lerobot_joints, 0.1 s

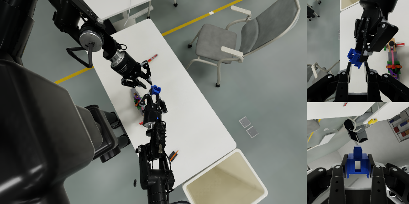R joints 56 -37 -3 100 -83 -14 -1, 363 12 304, 47 82 -32, -66 57 49, 37. L joints -97 40 2 -117 -55 42 14, 346 46 353, 40 -48 -78, -89 1 -46, 29. Camera 280 -142 846, 11 21 -97, 89 -46 0
{"right_j1.pos": 56.0, "right_j2.pos": -37.2, "right_j3.pos": -2.6, "right_j4.pos": 100.0, "right_j5.pos": -82.8, "right_j6.pos": -14.4, "right_j7.pos": -1.5, "right_grip.pos": 42, "left_j1.pos": -96.7, "left_j2.pos": 39.9, "left_j3.pos": 1.7, "left_j4.pos": -117.5, "left_j5.pos": -55.3, "left_j6.pos": 42.3, "left_j7.pos": 14.3, "left_grip.pos": 34}

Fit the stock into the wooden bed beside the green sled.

{"right_j1.pos": 58.1, "right_j2.pos": -37.3, "right_j3.pos": -4.9, "right_j4.pos": 100.9, "right_j5.pos": -91.1, "right_j6.pos": -15.1, "right_j7.pos": -5.2, "right_grip.pos": 27, "left_j1.pos": -107.9, "left_j2.pos": 35.9, "left_j3.pos": 10.4, "left_j4.pos": -111.3, "left_j5.pos": -54.2, "left_j6.pos": 35.8, "left_j7.pos": 23.3, "left_grip.pos": 33}
